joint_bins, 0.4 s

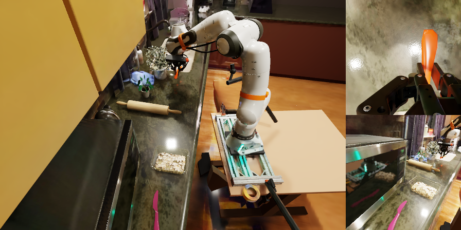R joints -38 16 -17 -111 7 126 45, 358 -494 79, 1 0 -100, 96 -27 1, 18. Camera 420 647 841, -2 -69 -73, -100 3 0

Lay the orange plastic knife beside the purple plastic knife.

129 128 127 128 129 128 128 0
